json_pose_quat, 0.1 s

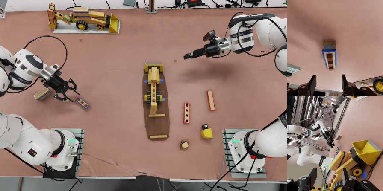R 475 -194 180, -22 97 -12, 35 -4 -94, 53. L 260 463 90, -43 -58 -69, 79 -62 3, 53. Camera -49 27 1057, 31 3 -95, 0 -100 -3
{"right": {"position": [0.475, -0.194, 0.180], "rotation": [0.661, -0.719, -0.209, -0.037], "gripper": 0.053}, "left": {"position": [0.260, 0.463, 0.090], "rotation": [0.185, 0.829, 0.396, -0.349], "gripper": 0.053}}

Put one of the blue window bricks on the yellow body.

{"right": {"position": [0.475, -0.193, 0.181], "rotation": [0.661, -0.719, -0.210, -0.038]}, "left": {"position": [0.267, 0.470, 0.071], "rotation": [0.170, 0.826, 0.415, -0.342], "gripper": 0.054}}
